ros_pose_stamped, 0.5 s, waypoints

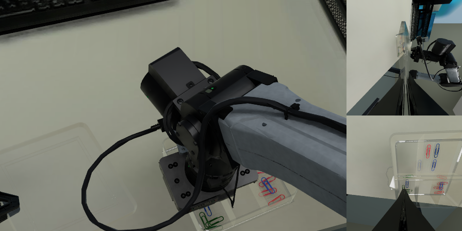R 244 -36 55, 5 7 -100, 40 -92 -4, 0. L 201 195 118, 27 -91 -30, 16 -27 95, 8. Camera 2 -7 707, 48 1 -88, 2 -100 -1
right_pose: {position: {x: 0.2437, y: -0.0357, z: 0.0548}, orientation: {x: -0.979, y: -0.202, z: -0.030, w: 0.028}}
right_gripper: {position: 0.0000}
left_pose: {position: {x: 0.2008, y: 0.1951, z: 0.1177}, orientation: {x: 0.794, y: 0.146, z: 0.063, w: 0.586}}
left_gripper: {position: 0.0077}

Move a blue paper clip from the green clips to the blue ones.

right_pose: {position: {x: 0.2483, y: -0.0413, z: 0.0273}, orientation: {x: -0.980, y: -0.197, z: -0.008, w: -0.001}}
left_gripper: {position: 0.0000}
